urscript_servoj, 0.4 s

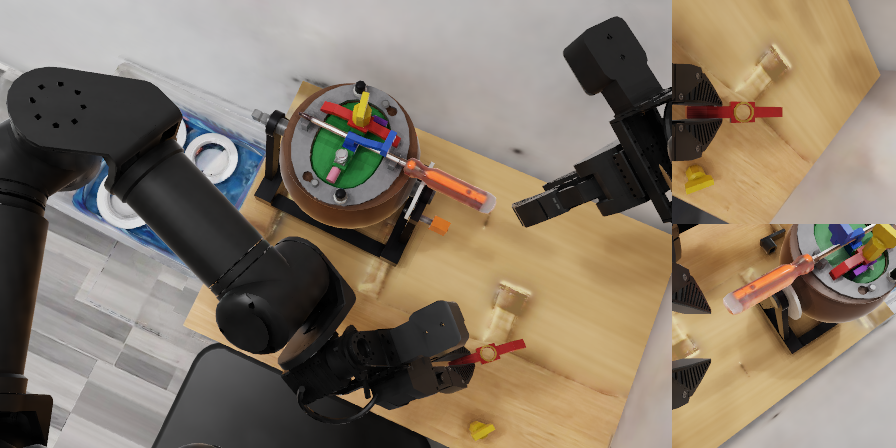R joints -146 -19 150 -89 -112 50 44, 467 -142 237, -7 24 -97, 82 -55 -19, 43. L joints 89 155 68 -132 120 6 53, 277 -154 86, 30 -56 -77, -74 -65 18, 12. Camera 211 -4 884, 21 9 -97, 42 -91 0
servoj([-2.5560, -0.3320, 2.6193, -1.5606, -1.9597, 0.8788, 0.7766]) # right
rq_move(153) # right
servoj([1.5572, 2.7037, 1.1884, -2.3029, 2.0860, 0.1009, 0.9185]) # left
rq_move(227) # left

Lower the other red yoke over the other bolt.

rq_move(152) # right
servoj([1.3293, 2.4833, 1.2258, -2.2668, 1.9781, 0.4118, 0.3985]) # left
rq_move(255) # left
